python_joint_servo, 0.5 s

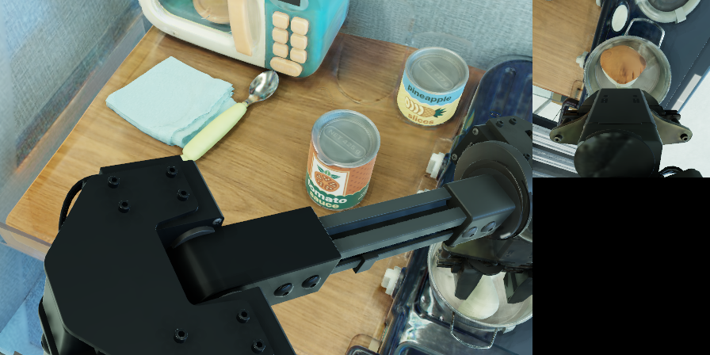R joints -35 17 0 2 73 -61, 300 -206 102, -6 2 -100, 42 -91 -5, 32. Camera 33 -148 594, 46 25 -85, 48 -88 0
arm.servo_j([-0.618, 0.289, -0.003, 0.034, 1.275, -1.068])
arm.gripper.move(0.032)

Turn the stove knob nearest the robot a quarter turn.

arm.servo_j([-0.376, 0.266, -0.042, -0.146, 1.510, -1.387])
arm.gripper.move(0.033)
